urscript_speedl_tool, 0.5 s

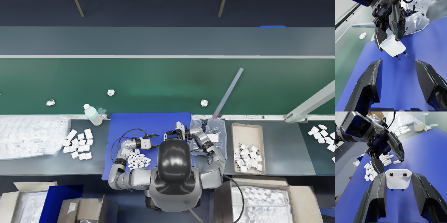R 2 1031 382, -98 18 -8, -2 30 95, 33. L -44 1041 364, 92 28 26, 12 44 -89, 46. Camera 1122, 1 88 47, 100 -1 0

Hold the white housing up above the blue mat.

speedl(in_tool([0.012, 0.004, -0.003, 0.03, 0.18, 0.51]), a=5) # right
rq_move(199) # right
speedl(in_tool([0.009, 0.001, -0.011, 0.26, -0.10, 0.62]), a=5) # left
rq_move(109) # left
